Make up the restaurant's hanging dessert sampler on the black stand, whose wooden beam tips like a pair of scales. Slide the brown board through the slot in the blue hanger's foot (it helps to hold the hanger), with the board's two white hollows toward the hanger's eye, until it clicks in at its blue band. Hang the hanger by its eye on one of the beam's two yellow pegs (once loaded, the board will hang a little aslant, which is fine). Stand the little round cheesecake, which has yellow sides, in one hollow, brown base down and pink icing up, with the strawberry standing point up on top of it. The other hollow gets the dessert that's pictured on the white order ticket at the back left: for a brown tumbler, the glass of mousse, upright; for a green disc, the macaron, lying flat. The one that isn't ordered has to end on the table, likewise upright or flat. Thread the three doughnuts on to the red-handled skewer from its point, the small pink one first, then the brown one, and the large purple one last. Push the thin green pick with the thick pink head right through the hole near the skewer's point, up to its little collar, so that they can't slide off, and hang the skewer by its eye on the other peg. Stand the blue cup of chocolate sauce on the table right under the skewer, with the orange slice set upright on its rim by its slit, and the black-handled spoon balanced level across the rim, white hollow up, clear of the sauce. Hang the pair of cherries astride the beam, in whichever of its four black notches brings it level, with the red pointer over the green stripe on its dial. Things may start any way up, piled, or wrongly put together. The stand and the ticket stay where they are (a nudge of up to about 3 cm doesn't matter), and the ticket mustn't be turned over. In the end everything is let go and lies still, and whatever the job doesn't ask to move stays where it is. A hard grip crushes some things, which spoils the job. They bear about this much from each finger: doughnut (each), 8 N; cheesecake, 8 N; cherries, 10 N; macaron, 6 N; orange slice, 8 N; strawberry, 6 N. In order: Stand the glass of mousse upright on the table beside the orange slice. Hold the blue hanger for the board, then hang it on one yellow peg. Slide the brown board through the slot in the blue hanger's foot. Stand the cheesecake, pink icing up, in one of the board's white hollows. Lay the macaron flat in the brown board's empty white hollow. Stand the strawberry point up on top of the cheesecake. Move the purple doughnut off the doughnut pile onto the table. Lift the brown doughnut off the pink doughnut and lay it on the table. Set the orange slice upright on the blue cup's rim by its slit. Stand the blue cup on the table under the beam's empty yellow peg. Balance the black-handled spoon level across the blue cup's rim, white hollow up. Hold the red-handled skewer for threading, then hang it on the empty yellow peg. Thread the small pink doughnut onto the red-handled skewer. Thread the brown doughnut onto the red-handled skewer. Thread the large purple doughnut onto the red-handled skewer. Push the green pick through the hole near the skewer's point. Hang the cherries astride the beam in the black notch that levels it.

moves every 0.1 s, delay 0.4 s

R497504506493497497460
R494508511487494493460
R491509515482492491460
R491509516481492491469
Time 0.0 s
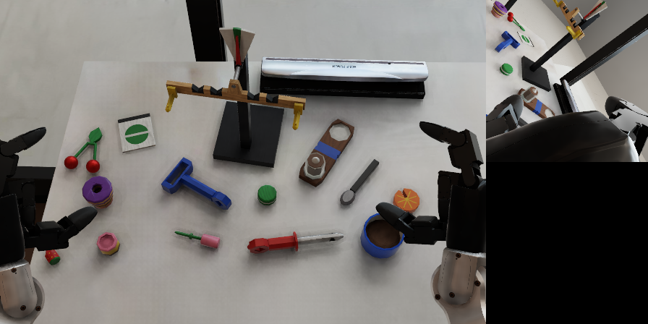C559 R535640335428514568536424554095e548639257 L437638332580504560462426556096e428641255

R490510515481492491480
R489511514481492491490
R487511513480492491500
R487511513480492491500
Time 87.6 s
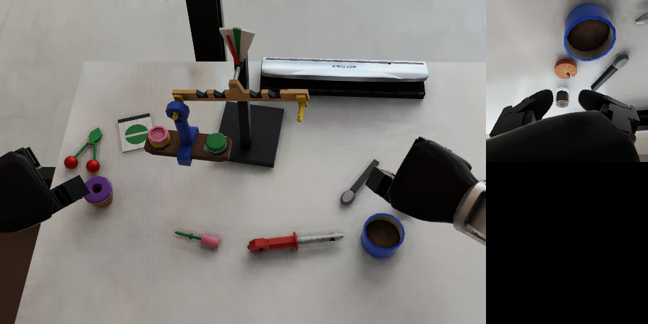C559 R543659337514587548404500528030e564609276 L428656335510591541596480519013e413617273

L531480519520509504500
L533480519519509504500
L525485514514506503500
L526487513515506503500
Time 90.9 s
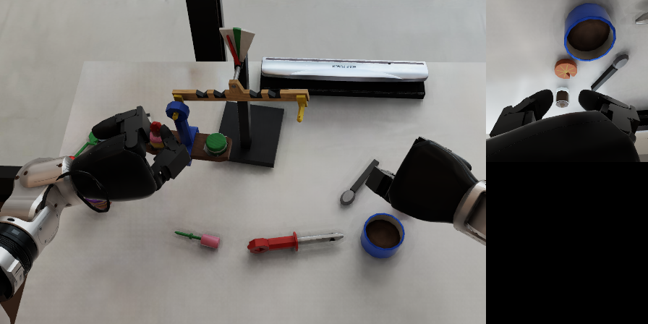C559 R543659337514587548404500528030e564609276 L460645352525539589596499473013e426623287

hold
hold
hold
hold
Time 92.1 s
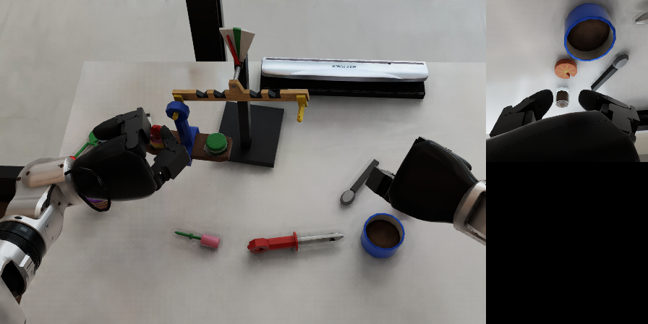C559 R543659337514587548404500528031e564609276 L460647353525538589596499473016e428624289

L500500500500500500505
L499500500500500500505
L496493487
L492486475
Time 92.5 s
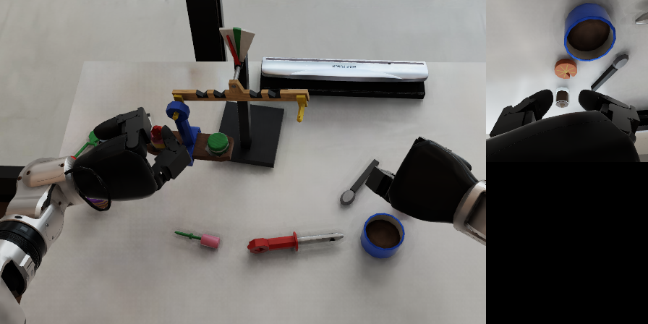C559 R543659337514587548404500528031e564609276 L460646353526539588596499473017e428623288

L489485471496498498500
L489486474493497495500
L481488478488494492500
L474489479485492491500
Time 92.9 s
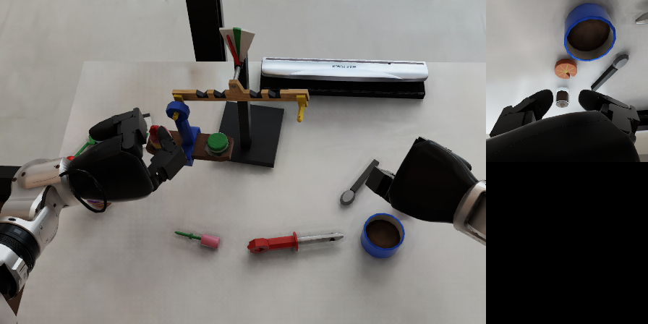C559 R543659337514587548404500528031e564609276 L458645351524539589597500474017e425622286

L474492482482491490500
L475494485482490490500
L478498489482490490500
L480500492482490490500
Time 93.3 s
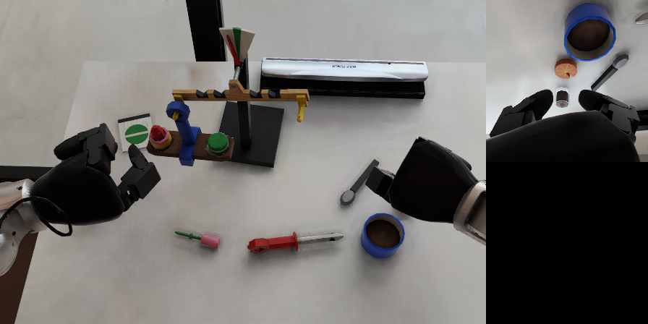C559 R543659337514587548404500528031e564609276 L450641341520548586598494480017e414616277

L484504497481489491500
L485507499481489491500
L488509501481489491500
L487509504481489492500
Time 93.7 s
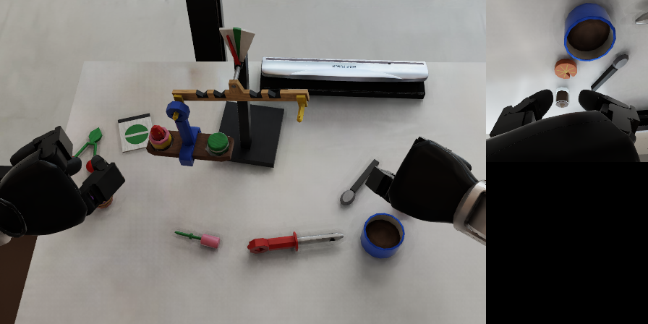C559 R543659337514587548404500528031e564609276 L441639336516565574598479497018e410609270

L487510505481489492500
L487511504481489492500
L488513503481488492500
L489513503480489492500
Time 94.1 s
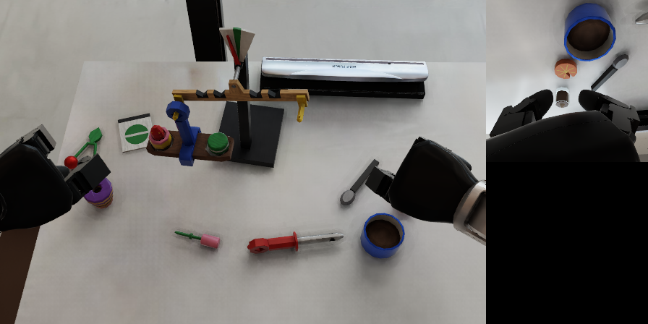C559 R543659337514587548404500528031e564609276 L437641336515578561595472513018e409607270

L489513503480489492500
L488513503480489492500
L487513503480488492500
L487513503481488492500
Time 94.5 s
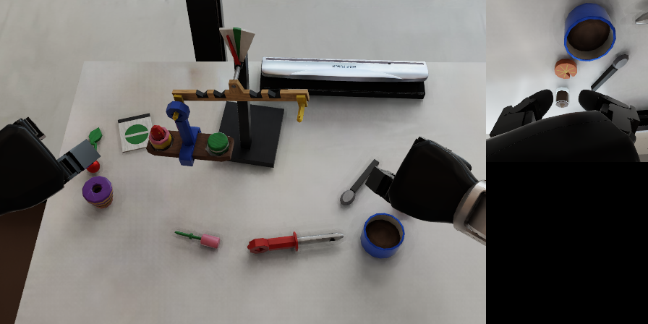C559 R543659337514587548404500528031e564609276 L434645338516589542588468534018e410607272

L487513502481489493500
L487512502481489493500
L489511502480489492500
L492512502480488492500
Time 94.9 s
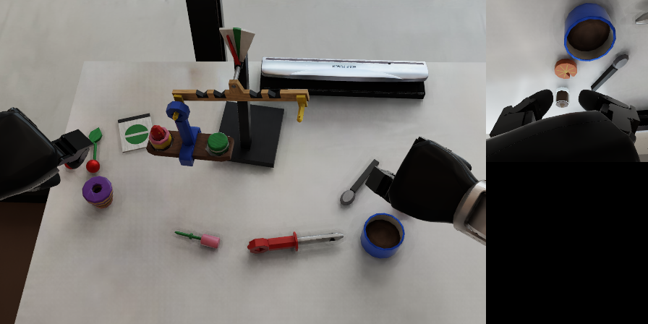C559 R543659337514587548404500528031e564609276 L431648340520595525581470550018e412609276

L498511501480488492500
L502510501481488492500
L508508501482489492500
L510506502485490493500
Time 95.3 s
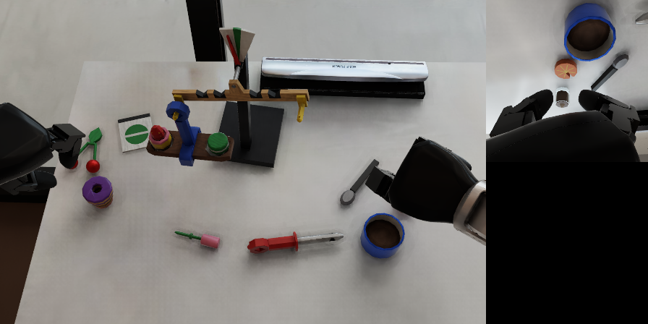C559 R543659337514587548404500528031e564609276 L429651342526596506572477566018e415610281

L509503503488491495500
L509502502491493496500
L508502502493495496500
L508502502494495497500
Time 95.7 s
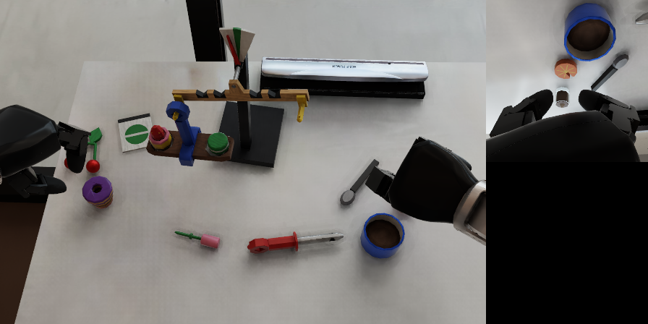C559 R543659337514587548404500528031e564609276 L431655342535592485560490580018e418613284

L507503501494495497500
L506501502494495497500
L506502501494496497500
L503502500496497498500
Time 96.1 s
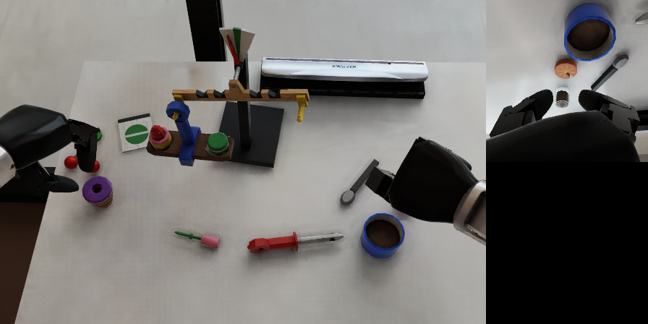C559 R543659337514587548404500528031e564609276 L434656342540589478554496584018e419614285

hold
hold
hold
hold
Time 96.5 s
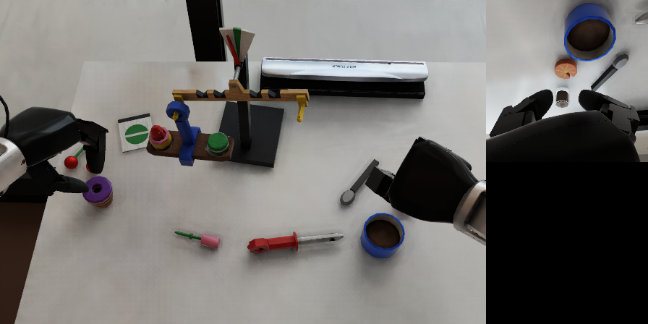C559 R543659337514587548404500528031e564609276 L437657343543586474550500586018e420614286

L499500501500499500536
L499500500500499500536
L499501500500499500528
L500500500500500500519
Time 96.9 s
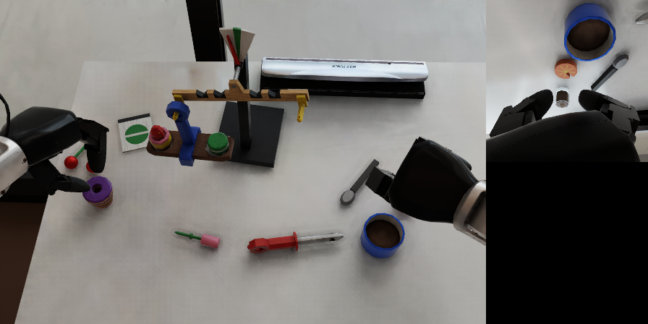C559 R543659337514587548404500528031e564609276 L437657343544586475550500587018e420614286

L499500500500500500513
L500500500500500500509
L501500500500501500507
L501500500500501500506
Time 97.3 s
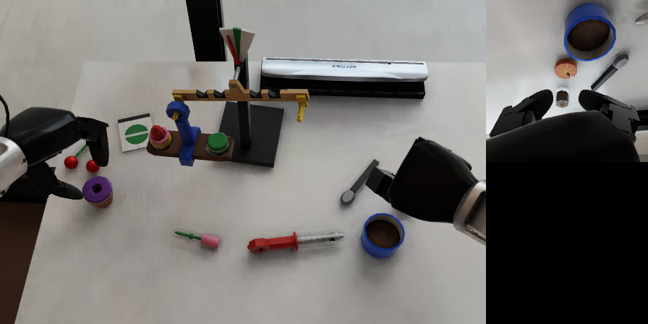C559 R543659337514587548404500528031e564609276 L437657343544586475549500587044e420614286

L500500500500500500505
L500499501500500501505
L501499501500500501505
L499500500500500501505
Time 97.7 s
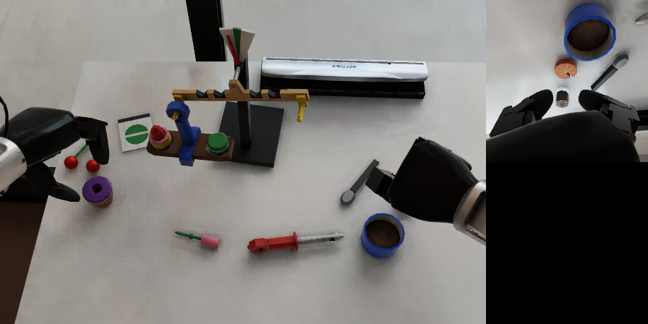C559 R543659337514587548404500528031e564609276 L436657343544586475549500587048e420614286

L501508499500500500505
L501513498500500500505
L501516498500500501505
L500515497499500501505
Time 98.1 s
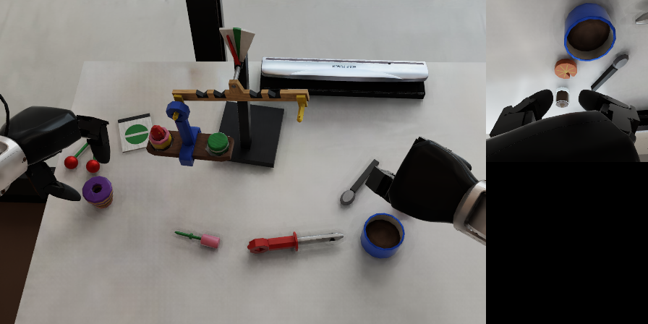C559 R543659337514587548404500528031e564609276 L437657343544586475549500587049e420615286

L501514497
L500512497
L500512497
L501512497
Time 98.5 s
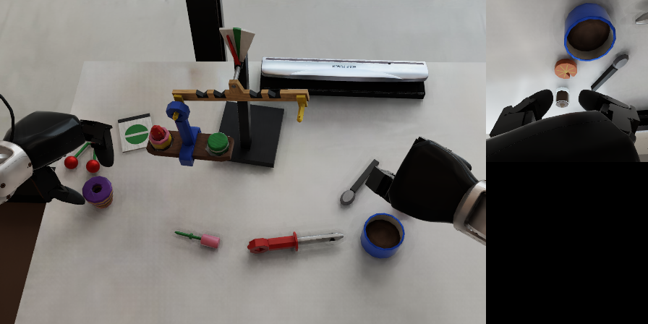C559 R543659337514587548404500528031e564609276 L438660343545586475549499587049e421616286

L501512497
L500509497
L500506498
L500504498
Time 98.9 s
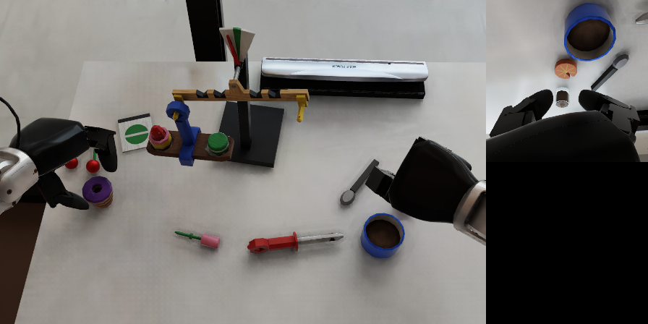C559 R543659337514587548404500528031e564609276 L438664343545586475549499587049e422618287

L500503498
L500502498
L500503498
L500502498
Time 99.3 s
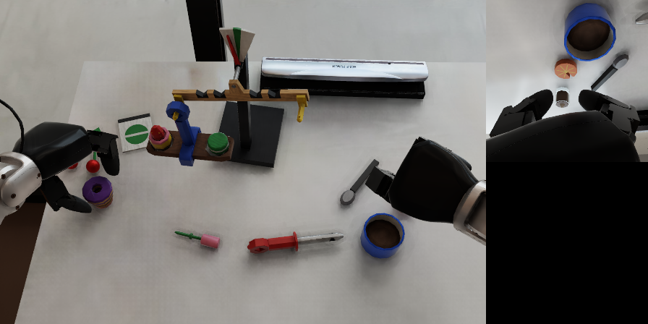C559 R543659337514587548404500528031e564609276 L438665342545586475549500587049e423618287

L500502499
hold
hold
hold
